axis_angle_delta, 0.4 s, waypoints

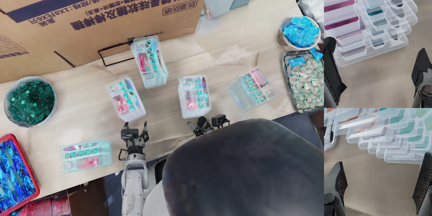R 263 -119 68, 88 34 -33, 8 -79 -61, 70. L 335 131 51, 91 -24 -33, -26 -97 -1, 71. Camera 193 54 1024, 18 -6 -98, -31 -95 0

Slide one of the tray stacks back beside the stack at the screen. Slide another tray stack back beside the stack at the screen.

right position: 4.6 -2.2 0.1; rotation: 0.03 -0.06 -1.00 7.3; gripper: 7.0
left position: 4.8 1.6 0.1; rotation: -0.03 -0.08 1.00 4.0; gripper: 7.1
